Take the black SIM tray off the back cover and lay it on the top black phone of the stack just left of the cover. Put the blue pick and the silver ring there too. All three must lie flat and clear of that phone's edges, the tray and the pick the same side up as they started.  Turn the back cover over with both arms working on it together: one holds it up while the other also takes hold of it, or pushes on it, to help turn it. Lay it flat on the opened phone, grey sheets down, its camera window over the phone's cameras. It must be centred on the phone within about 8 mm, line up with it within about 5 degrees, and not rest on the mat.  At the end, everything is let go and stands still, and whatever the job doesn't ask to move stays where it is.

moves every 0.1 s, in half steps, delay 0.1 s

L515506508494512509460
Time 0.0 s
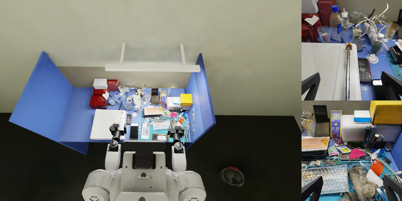C562 R556813355500538592600502499089e549799196 L437808358503535594600499497089e437800200

L531512516488526518460
L536514521486534523460
L529506525490532526469
L529506524488530526486
L534508523486532523500
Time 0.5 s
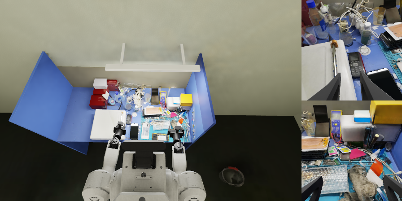C562 R556813355500538592600502499089e549799196 L446812361519548586595513472024e421801208

L529506524488532524500
L524506526490532526500
L527508525488532526500
L524508526488530526500
L522504528490530526500
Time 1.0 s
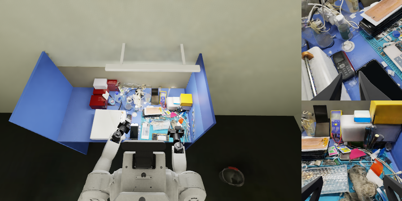C562 R556813355500538592600502499089e549799196 L456816364531561573581523447024e403800223

L522504528490530526500
L520506529490530526500
L517506531490528526500
L517506531490528526500
L521506532488530526500
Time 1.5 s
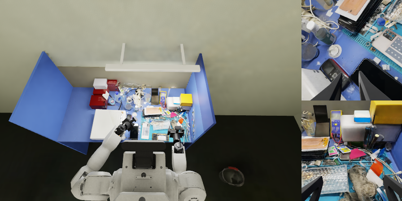C562 R556813355500538592600502499089e549799196 L466820368536576554556529423024e388794248

L521508532487532528500e469462618
L521510534487534530500e477460622
L524512537487536530500e486456626
L526514537484538531500e493454630
L526514539484540533500e503452632
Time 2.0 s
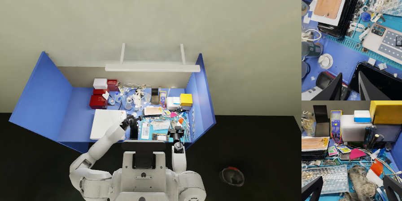C562 R556813355500538592600502499089e549799196 L473825370534587537532527409024e384788269

L528516540483542535500e513450635
L529520540483544535500e523450635
L531522542483546537500e534452634
L533524541483548537500e545456628
L533524541483548537500e557458623
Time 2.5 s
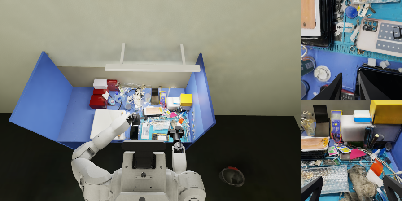C562 R556813355500538592600502499089e549799196 L479831373524595519503519402024e388782289

L531526540483546537500e563462614
L528528540483544535500e565464604
L524526537486540532500e563468589
L519520531490532524500e555472571
L513508524495520513500
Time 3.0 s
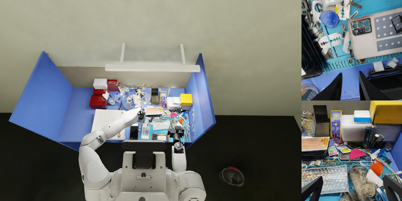C562 R556813355500538592600502499089e549799196 L485840378502600501466501406024e399777306

L503506515499508506500
L493514504
L488522499
L491520496
L492516498e491494502
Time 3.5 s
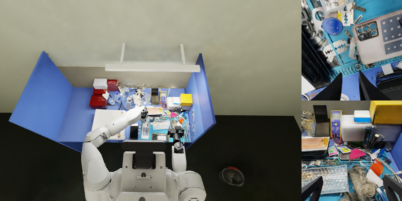C562 R556813355500538592600502499089e549799196 L487841379501600500463500407024e403775311

L492516500e491492504
L490512500
L490502508
L492498508
L492498508
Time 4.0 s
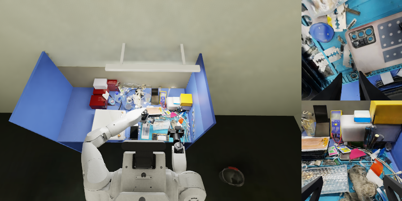C562 R556813355500538592600502499089e549799196 L487846377500600499462499408024e403776310

L492496508
L492496506
L494496507
L495498505
hold
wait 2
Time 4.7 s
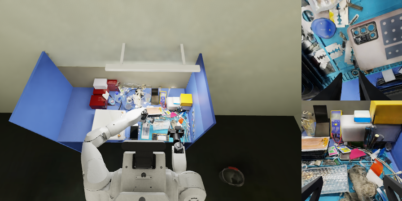C562 R556813355500538592600502499089e549799196 L486845378500600500462500408024e403775310

hold
L495504503500484500500
L492506506500470500500
L495508505500478500500
L497514497498480500500
L495516495498472500500
L495514495498478500500
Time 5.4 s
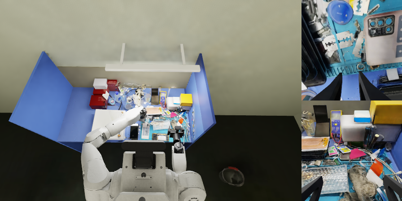C562 R556813355500538592600502499089e549799196 L483845381499600501482501402024e403776310

L501512494498494500500
L508512494
L505508495e511516488
L505506495e509514490
L506508491
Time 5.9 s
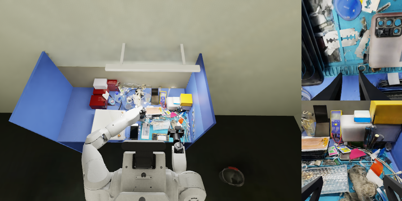C562 R556813355500538592600502499089e549799196 L482847382500600501490501401024e404778308

L507508489
L505502495
L505502495
L505504495
L503502497
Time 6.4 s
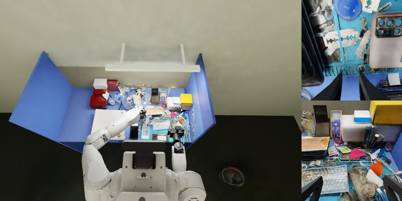C562 R556813355500538592600502499089e549799196 L483847381500600501489501401024e404779307

L501502496
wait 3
L499508498
L498516493
L498516493
L499512496
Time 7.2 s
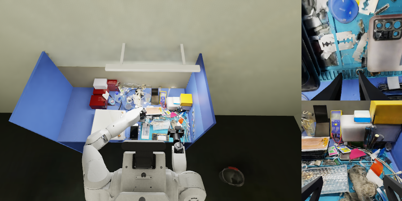C562 R556813355500538592600502499089e549799196 L483849380500600500489500401024e405780307

L496506507
L495506513e512510495
L491506519e514510495
L494508517
L496488509
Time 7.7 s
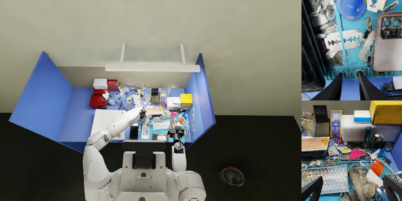C562 R556813355500538592600502499089e549799196 L483849382501600499488499401024e406781306

L495470505
L497466489
L501466478
L495488486
L493508494
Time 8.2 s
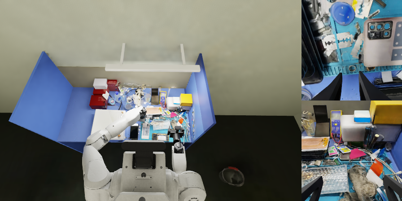C562 R556813355500538592600502499089e549799196 L484844379501600499487499401024e405780306

L494516501
L496516499
L499518498e507514487
L498516500e510516486
L500512498
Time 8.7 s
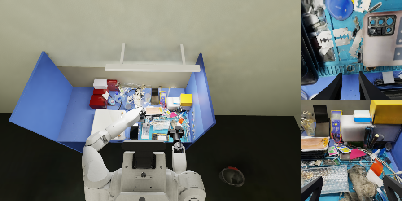C562 R556813355500538592600502499089e549799196 L482847379500600500488500401024e404781305

L503504497
hold
L499498504
L499498504
L499496504
L499498504
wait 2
L500506502
L500512502
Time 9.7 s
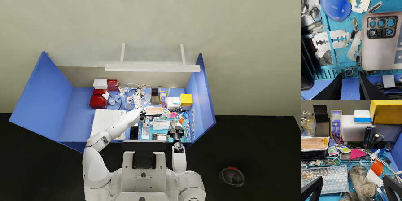C562 R556813355500538592600502499089e549799196 L482849379500600499488499401024e405782304

L501510502
L506508499
L506504499500500500495
L504504499500500500495
L504502499500500498492
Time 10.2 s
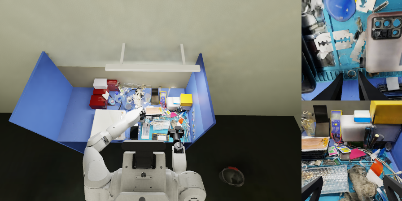C562 R556813355500538592600502499089e549799196 L482849380500600500489500401019e406783304

L502502499500500500492
L501504496500500500493
L500502498500500500495
L501502496500500500495
L500502498500500500495
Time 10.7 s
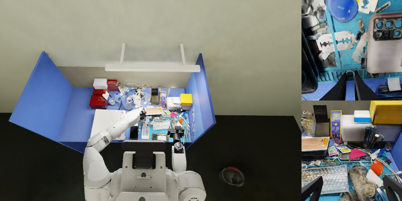C562 R556813355500538592600502499089e549799196 L483849380500600501489501401012e406783304

L500502498500500500495
L499502498500500500506
hold
hold
hold
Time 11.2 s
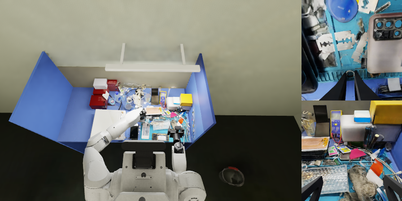C562 R556813355500538592600502499089e549799196 L483849380500600501489501401012e405782304

L500482498
L500462498
L482440488500514500500
L460428478500526498500
L434442476502528500500
L422466475504524501500
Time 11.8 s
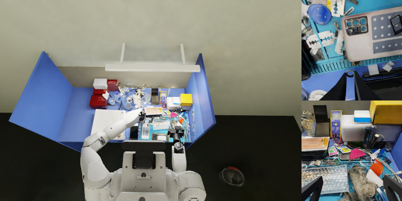C562 R556813355500538592600502499089e549799196 L479839373501600499474499404012e398779302

L438484477501518502500
L451500474500518500500e446474485
L462508478502518500500e454474487
L466506479502516500500
L469500491502512500500
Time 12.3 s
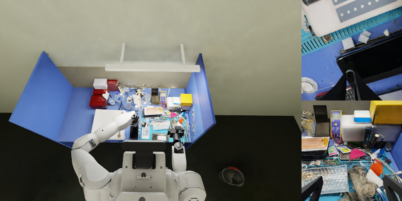C562 R556813355500538592600502499089e549799196 L468840366501600499460499408012e385774298

L472500495502508500500
L484506500
L496508499
L500510502
L498510501e499494506
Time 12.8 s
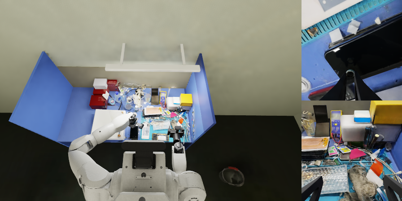C562 R556813355500538592600502499089e549799196 L464842365501600500456500410012e381773296

L498512501e499494506
L497508503
L498500510
L495498511
L495496511
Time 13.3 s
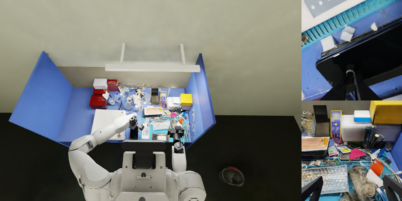C562 R556813355500538592600502499089e549799196 L464845363501600499455499411012e381773295

L497494512
L497494512
L496498509
L497498505
hold
hold
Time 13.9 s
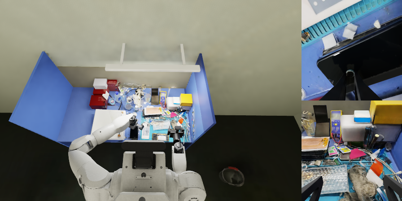C562 R556813355500538592600502499089e549799196 L464845364500600499455500411012e381773296

hold
L500498500500500500514
L500498500500500500513
L502478500500500500509
L502460500
L528456513500508498512
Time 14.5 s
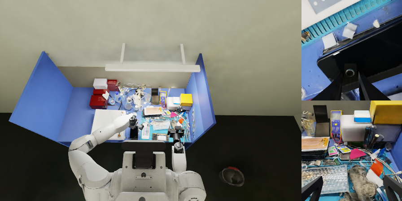C562 R556813355500538592600502499089e549799196 L464843363500600499455499411023e382773297

L551462527502514499512
L566472532503516497507
L583480530503518495500
L580490527503518497500e552498548
L574496526500516498500e554494548
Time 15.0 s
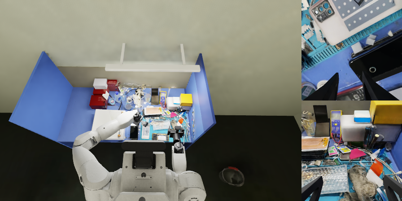C562 R556813355500538592600502499089e549799196 L476836370502600501446502416034e388772304

L546492521502510499500
L550492524503510497500
L560500525502514499500
L569506531500516498500
L555500517501512496500
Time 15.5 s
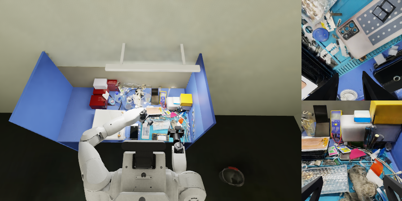C562 R556813355500538592600502499089e549799196 L489837377503600502436503423034e400772312

L552502515501512496500
L548512516502512499500
L543520519502510500500
L542514514500510498500
L539508509500510498500
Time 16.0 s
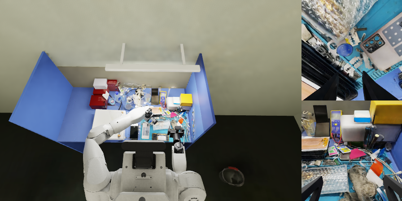C562 R556813355500538592600502499089e549799196 L500840381505600503429506430034e409772317

L522510503
L507516498
L501520494
L499520494
L499520494
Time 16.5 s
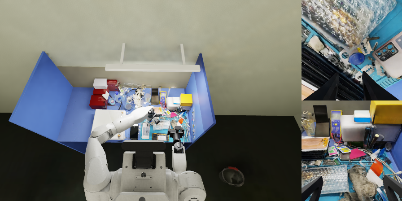C562 R556813355500538592600502499089e549799196 L504841383506600505428507431034e413773318

L500520490
L500520492
L499512494
L499506496
L501504496
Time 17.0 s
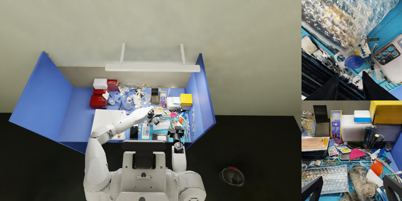C562 R556813355500538592600502499089e549799196 L503844382505600504428507431034e413774317

L501504496
L501502496
L501502496
L501502496
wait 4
L504508493501500496500
L505514487503500495500
L506516483
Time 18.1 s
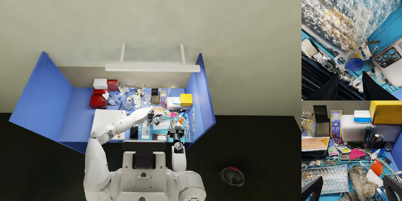C562 R556813355500538592600502499089e549799196 L505846380508600505427509432034e413775316

L500516490
L498514500
L498514501
L498516501
L499512498
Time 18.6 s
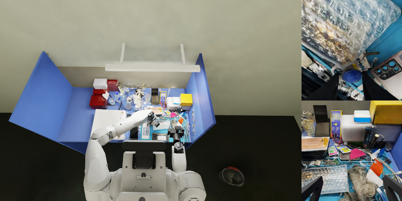C562 R556813355500538592600502499089e549799196 L505849379508600506427510432034e413776315

L498508500
L496508501
L496508499500498500495
L496508499500498500495
L498508501500498500492
L498508500500498500492
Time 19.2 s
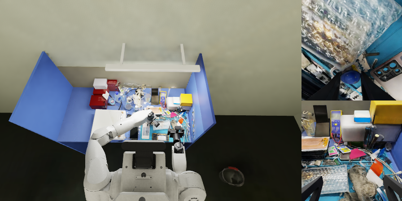C562 R556813355500538592600502499089e549799196 L505849379508600506428510432029e413776314

L496508499500498500492
L496508499500500500495
L498506500500500500495
L500506500500500500506
L498506500
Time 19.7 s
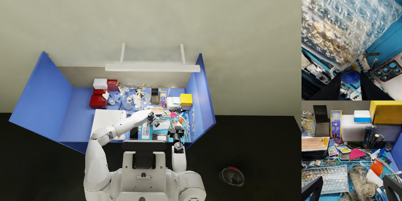C562 R556813355500538592600502499089e549799196 L505849379508600506428510432028e413776314

L498506500
L498506500
L498506500
L498506500
L498506500
L498506500
L498506500
L498506500
L498506500
L500506498
L500506498
L498486500
L496466499
L477454486500504502500
L456448477500508502500
L438450477499510504500
